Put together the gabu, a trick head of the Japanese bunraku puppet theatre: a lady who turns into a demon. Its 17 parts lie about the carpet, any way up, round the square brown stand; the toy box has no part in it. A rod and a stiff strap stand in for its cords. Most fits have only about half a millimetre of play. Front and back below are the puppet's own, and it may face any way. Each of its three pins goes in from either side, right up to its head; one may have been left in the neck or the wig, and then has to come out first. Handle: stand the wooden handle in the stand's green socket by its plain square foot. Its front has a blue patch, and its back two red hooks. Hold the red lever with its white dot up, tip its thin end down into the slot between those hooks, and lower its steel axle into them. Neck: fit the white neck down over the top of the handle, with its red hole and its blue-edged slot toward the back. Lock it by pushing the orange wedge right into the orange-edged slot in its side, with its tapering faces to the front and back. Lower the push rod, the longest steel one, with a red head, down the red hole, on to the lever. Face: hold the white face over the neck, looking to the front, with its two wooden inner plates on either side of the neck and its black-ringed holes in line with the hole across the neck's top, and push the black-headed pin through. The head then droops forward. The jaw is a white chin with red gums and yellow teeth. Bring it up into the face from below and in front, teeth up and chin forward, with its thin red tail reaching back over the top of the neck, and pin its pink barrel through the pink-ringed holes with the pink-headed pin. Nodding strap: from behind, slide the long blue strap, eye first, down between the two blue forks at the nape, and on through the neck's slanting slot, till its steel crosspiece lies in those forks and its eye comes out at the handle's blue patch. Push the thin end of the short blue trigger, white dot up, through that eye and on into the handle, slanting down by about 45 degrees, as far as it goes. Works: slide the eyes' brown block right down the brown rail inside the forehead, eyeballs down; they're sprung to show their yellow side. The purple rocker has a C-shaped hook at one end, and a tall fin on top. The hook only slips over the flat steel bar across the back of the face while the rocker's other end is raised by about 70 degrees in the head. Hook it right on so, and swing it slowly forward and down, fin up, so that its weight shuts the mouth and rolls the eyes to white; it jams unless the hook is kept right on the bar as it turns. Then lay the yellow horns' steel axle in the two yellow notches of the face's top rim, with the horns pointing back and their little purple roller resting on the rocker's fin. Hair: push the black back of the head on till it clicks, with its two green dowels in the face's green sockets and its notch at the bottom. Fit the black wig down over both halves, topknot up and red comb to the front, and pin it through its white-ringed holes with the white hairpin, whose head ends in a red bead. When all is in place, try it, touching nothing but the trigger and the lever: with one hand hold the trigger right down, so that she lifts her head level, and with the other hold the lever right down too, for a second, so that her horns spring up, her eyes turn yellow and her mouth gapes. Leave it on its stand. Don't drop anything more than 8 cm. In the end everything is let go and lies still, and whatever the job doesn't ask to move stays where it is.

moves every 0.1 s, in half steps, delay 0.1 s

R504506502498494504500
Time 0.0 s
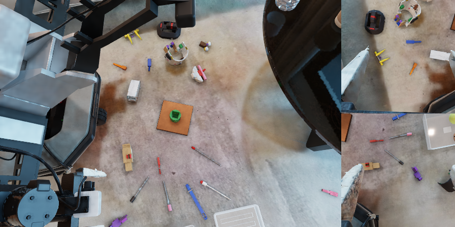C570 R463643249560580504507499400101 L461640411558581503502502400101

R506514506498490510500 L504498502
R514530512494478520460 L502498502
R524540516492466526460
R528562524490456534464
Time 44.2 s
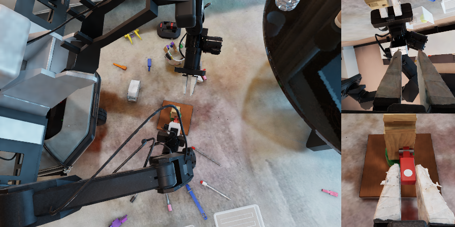C570 R506728321519537591598501479016 L517695340488552416595482475021

R498512498
R500510496
R500510496
R500510496
R500510496
R500510496
R500510496
R500510496
R500510496
R500510496
R500510496
R500510496
R500504496
R500496494
R500498496
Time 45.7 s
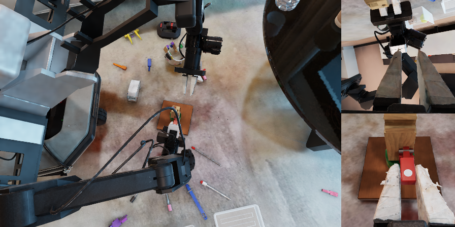C570 R506729321520537591598500479016 L517695340488552416595482475021

R496500502
R500500504
R500500504
R502500502502500502490
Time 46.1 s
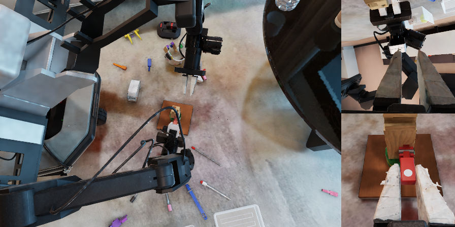C570 R506729321520537591598500478016 L517695340488552416595482475021

R504500500
R500502498
R498502494
R498502496
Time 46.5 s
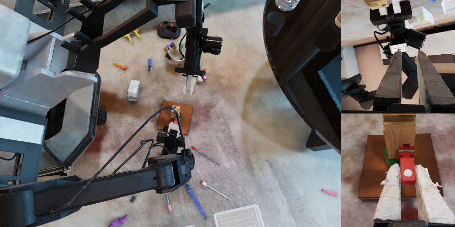C570 R506729321520538591598501478016 L517695340488552416595482475021

R498502500
R500504502
R500504502
R500504500
R500502498
hold
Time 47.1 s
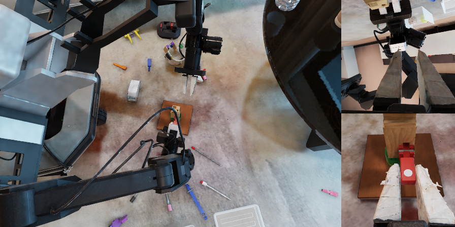C570 R506730321520537591598501478016 L517695340488552416595482475021

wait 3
R500500498
R500498498
R500498500500502500514
R500498500500502500507
hold
hold
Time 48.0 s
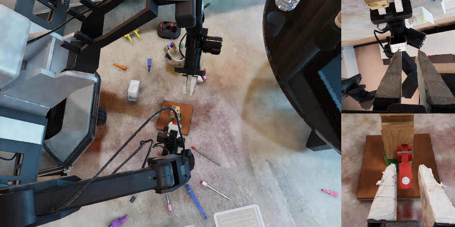C570 R507729321520537591597501478023 L517695340488552416595482475021

hold
hold
hold
R498492486
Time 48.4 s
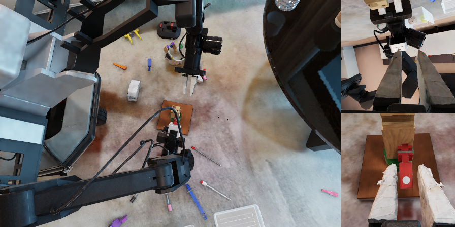C570 R507729321520537591597501478022 L517695340488552416595482475021

R494486472
R492484458
R495482450
R500490466
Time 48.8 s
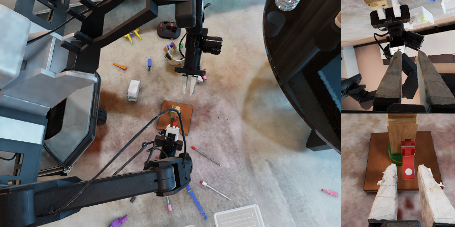C570 R504727315520537591597502477022 L517695340488552416595482475021

R502496486
R502498496
hold
hold
L490510502502506494533
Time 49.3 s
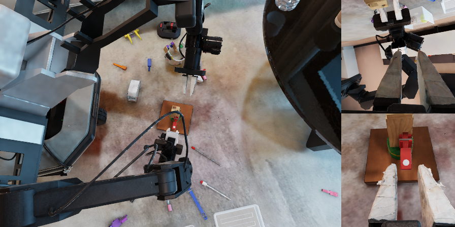C570 R504727314520538590597502477022 L517695340488552416595482475021

L480518504502510488533
L460530506504520478519
L442544511506530468500
L426552517508538462500
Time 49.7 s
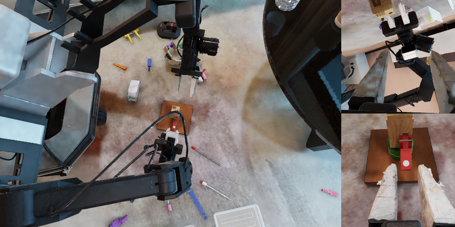C570 R504726314520537591597502477022 L511700341486556418586466461053

L420554523510542456500
L420550525512544456500
L420546527512546458500
L424540527510550458500
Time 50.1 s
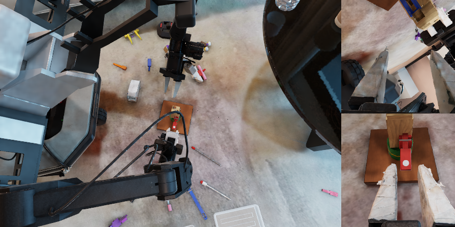C570 R504726314520537591597502477022 L498709346483566427557447438053

L426536529508550460500
L430532529508550462500
L432528529510552464500
L436524529508554464500
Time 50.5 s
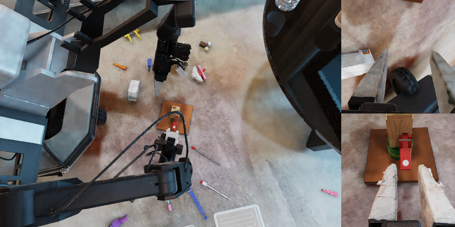C570 R504726314520537591597502477022 L483718354480578441505441420053

L440520527508556466500
L444518529508556468500
L448514527508556468500
L452512527508556468500
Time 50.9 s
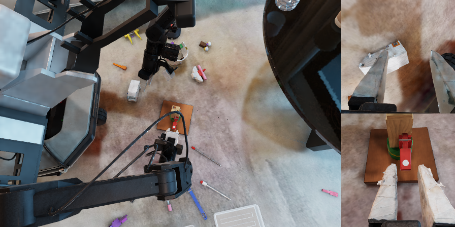C570 R504726313520537591597502477022 L473722360481587455456451425053

L454510525508558470500
L458506524508558472500
L462504522508560474500
L468504520508560474500
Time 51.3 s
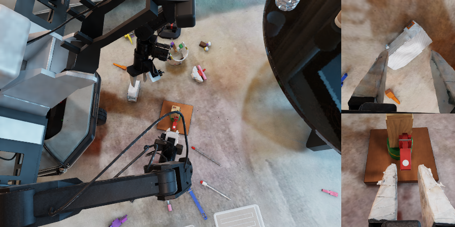C570 R504726313520537591597502477022 L465724366484593468418469451053

L472502516508560474500
L476502512508560476500
L478502508508560478500
L484512500506554478500
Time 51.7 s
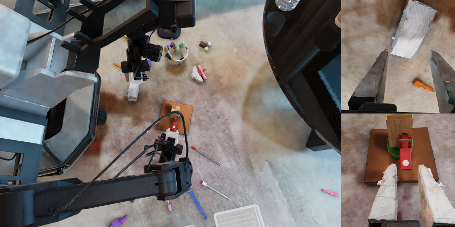C570 R504726313520537591597502477022 L461725370491598480401490492053

L488522494506548480500
L490536492504526490500
L492548490
L498540492
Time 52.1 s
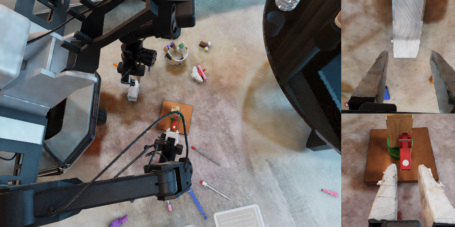C570 R504726313520537591597502477022 L459731369496599484401498513053

L500528498
L500516498
L502510496
L500506498
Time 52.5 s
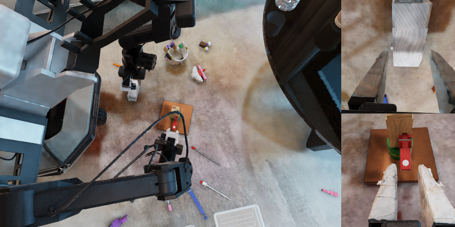C570 R504726313520537591597502477022 L459734369496599484401498513053

hold
hold
hold
L502516496
L502528494500500496500
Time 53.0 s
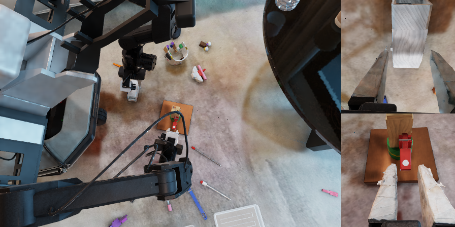C570 R504726313520537591597502477022 L459736369496599484401498513053

L500540492
L496546492
L500538494
L500526498
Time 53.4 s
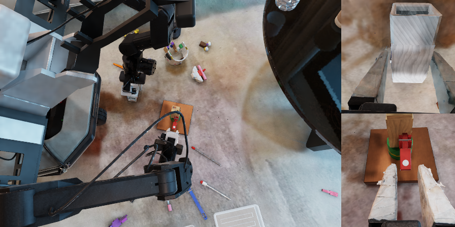C570 R504726313520537591597502477022 L459743367498599484401500513053

L500514498
L502508498
L500504500500502500460
L500502500500502500460
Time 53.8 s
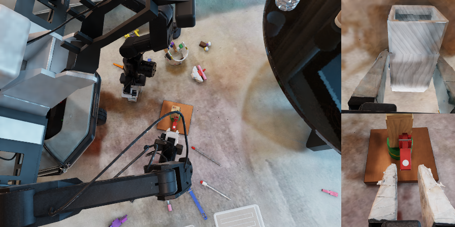C570 R504726313520537591597502477022 L459745367498599484401500513039

L500502500500500500461
L500502500500500500461
L500500500500500500461
hold
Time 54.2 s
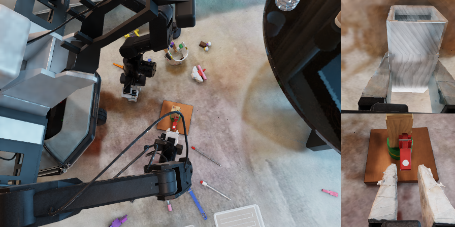C570 R504726313520537591597502477022 L459745367498599484401500514040

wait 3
L500484498
L502466498
L498454488494484508490
L500452474488466516490
L504460466482454524490
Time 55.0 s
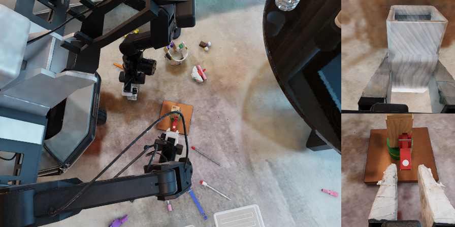C570 R504726313520537591597502477022 L458739365494598480400494501040

L506470462480446530490
L514474458482444532490
L520476458484442532490
L524472456484444534490
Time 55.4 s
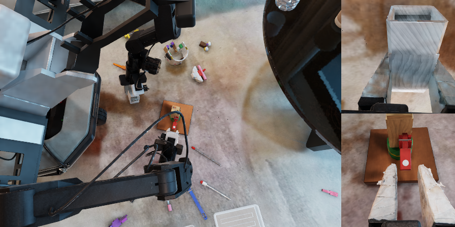C570 R504726313520537591597502477022 L458733356482591462413467463040

L524470456484446538490
L530468456484448540490
L532466456486448542490
L538464458486450544490
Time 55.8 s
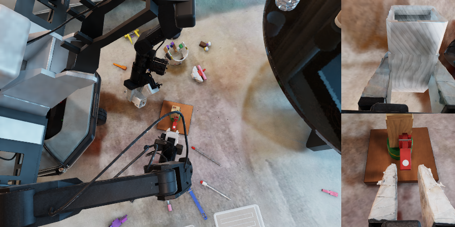C570 R504726313520537591597502477022 L462727347473579444449439439040

L540462458486452544490
L546458461489454546490
L546454461487456550490
L552452463487458550490
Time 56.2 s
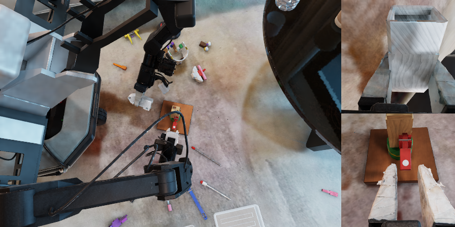C570 R504726313520537591597502477022 L469719339469562428499424435040

L554452465489460552490
L558450469489462554490
L560448471487464556490
L562446477487468558490
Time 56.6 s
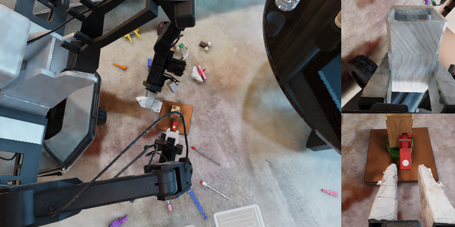C570 R504726313520537591597502477022 L480709332470542414549430448040

L564446479487472558490
L568444483487474558490
L568444485487476560490
L568448491487480562490
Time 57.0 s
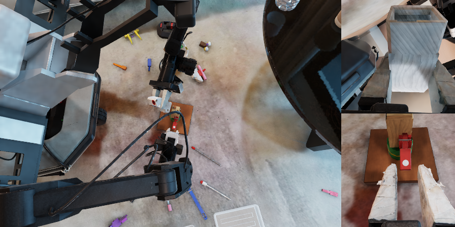C570 R504726313520537591597502477022 L492698328473520406585460467040

L566450495487484562490
L560468501489488554490
L550480503490490544490
L528516504494494526490
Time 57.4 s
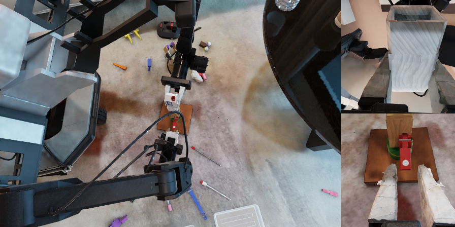C570 R504726313520537591597502477022 L505690328478502402598497478040

L510542500498498506490
L500542500
L498528500
L502512500
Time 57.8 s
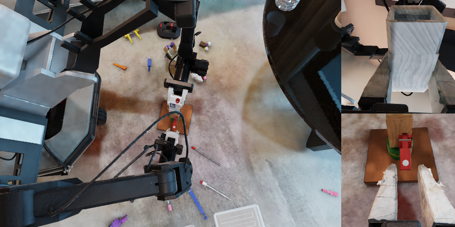C570 R504726313520537591597502477022 L505698329479501402598502479040

L504504498
hold
hold
L502496498
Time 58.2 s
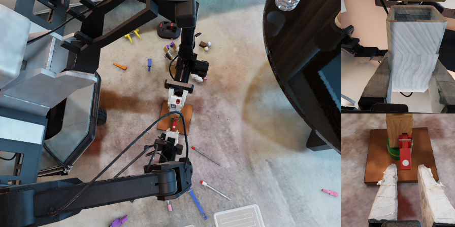C570 R504726313520537591597502477022 L506699329479500402598500479040

L502496500
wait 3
L500506500498500498490
L500512500
L500514500
L500512502
L502506502
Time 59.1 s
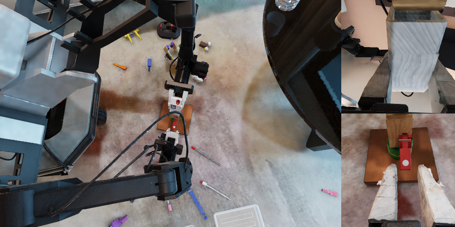C570 R504726313520537591597502477022 L505701328479500402598500479040

hold
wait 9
L500498500
hold
L500498500500502498490
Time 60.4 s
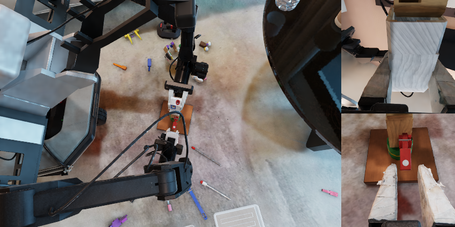C570 R504726313520537591597502477022 L506701329479500402598499479040

hold
hold
hold
hold
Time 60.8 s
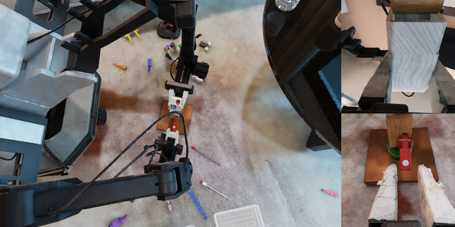C570 R504726313520537591597502477022 L506701329478500402598498478040

hold
L500504500
L500504500
L502504500
L500506500
L500508500
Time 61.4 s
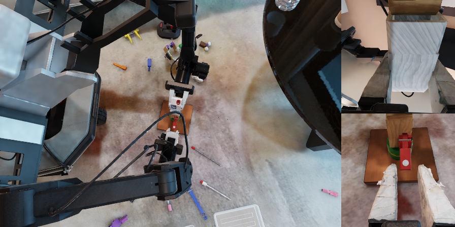C570 R504726313520537591597502477022 L506701328478500402598499478040

L500508500
L500510502
L500512502
L500508502
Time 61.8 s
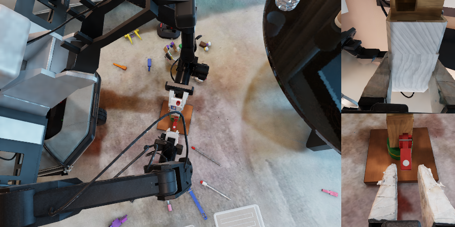C570 R504726313520537591597502477022 L506703328478500402598499478040

hold
hold
hold
hold
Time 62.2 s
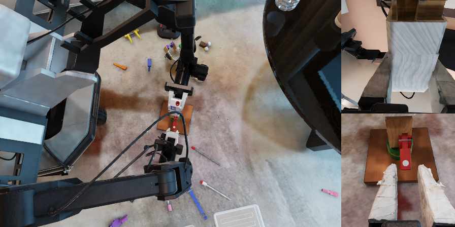C570 R504726313520537591597502477022 L505704328478500402598499478040

L500506500
L500514500
L500516500
L498520500502498498490
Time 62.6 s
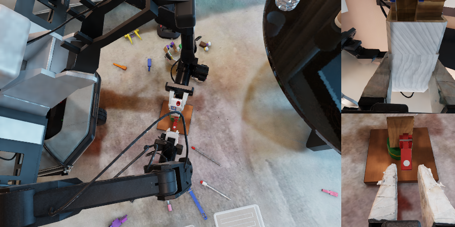C570 R504726313520537591597502477022 L506705328478499402598499478040

L500512500
L500506500
hold
hold
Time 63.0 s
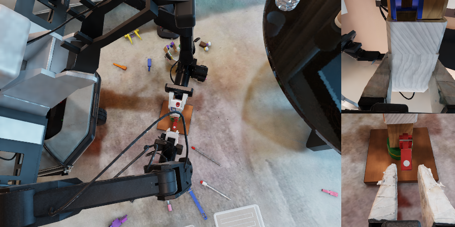C570 R504726313520537591597502477022 L506706328479500402598498479040

hold
hold
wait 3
L500500498
L500500498498500500514
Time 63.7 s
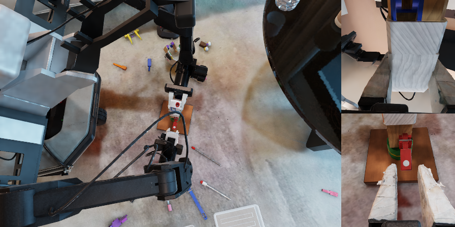C570 R504726313520537591597502477022 L505707328479500402598498479040

L500500498498500500506
hold
hold
hold
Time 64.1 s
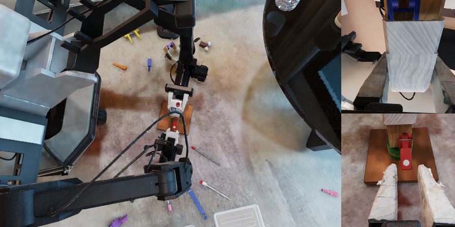C570 R504726313520537591597502477022 L506706328479500402598497479046

hold
L502500510
L504500522
L508502536
L512504544
L510504534
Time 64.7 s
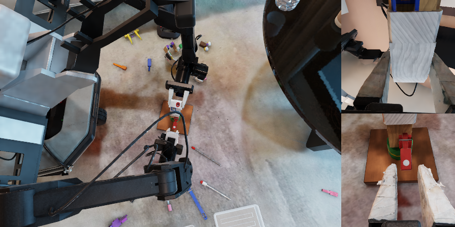C570 R504726313520537591597502477022 L507706334479499402598497479046

L508504524
L504500510
hold
hold
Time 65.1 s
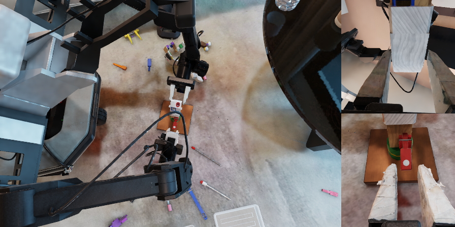C570 R504726313520537591597502477022 L508706336479500402598498479046

hold
L502506506506502492500
L504512512512504486500
L496530526522510474500
L488542536532516464500
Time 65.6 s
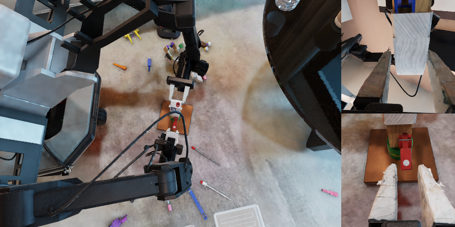C570 R504726313520537591597502477022 L506710338475510404596489474046

L471556546538526460477
L455562551538534456477
L435562553536542460488
L419562555534546462500
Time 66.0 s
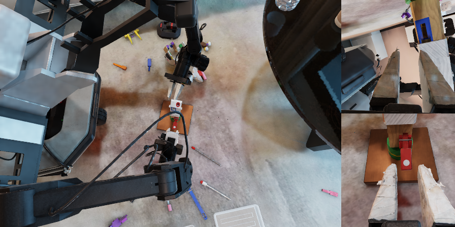C570 R504726313520537591597502477022 L498723348463545419579468447024

L407554561532550466500
L397548565530554470500
L391532569528556474500
L385522569526558476500
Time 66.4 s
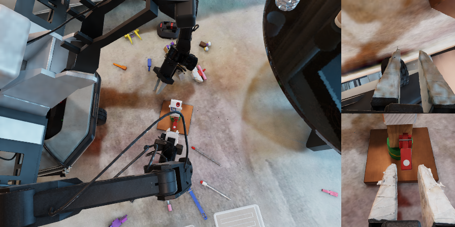C570 R504726313520537591597502477022 L479735363452572449542468415024

L381506575524560478500
L381494581524562480500
L385474589526562484500
L393462591526562486500
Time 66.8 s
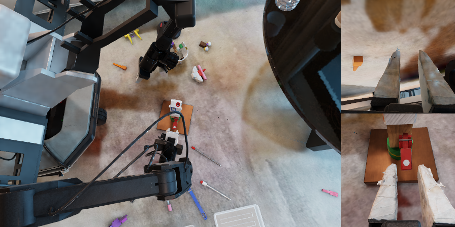C570 R504726313520537591597502477022 L457736381451587487495483402024

L407456589524556488500
L419454587522550490500
L443492559514528494500
L460528528506508498500
